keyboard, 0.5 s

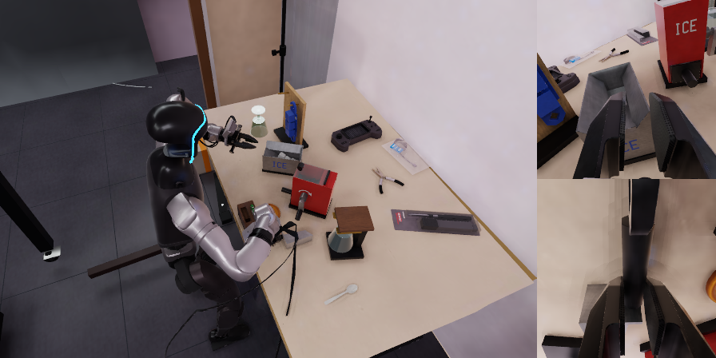R 27 946 532, 24 97 8, -33 1 94, 15. L -53 834 856, 95 6 -32, -32 26 -91, 19. Camera 965, 0 77 64, 100 0 0

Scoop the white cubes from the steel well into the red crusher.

R> d3 r41 w10 i4 e1 l1 x15 L> d21 r35 s36 i17 q5 l15 z18
